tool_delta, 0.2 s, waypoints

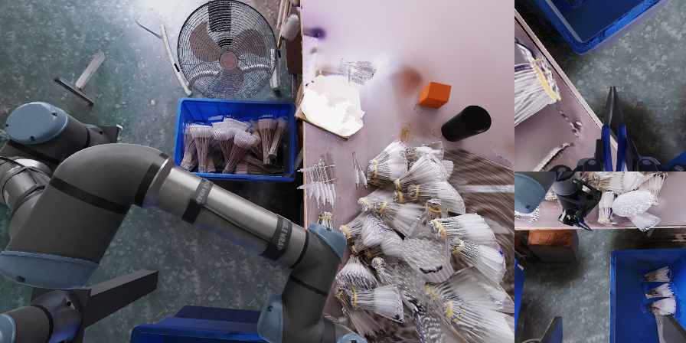R -197 413 -299, 45 89 -1, -2 0 -100, 87. L 138 781 -220, -5 100 -7, -79 0 62, 23. Camera 1493, 0 97 23, 100 0 0

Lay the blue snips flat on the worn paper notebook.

R500500500500500500501 L511512480500500500478
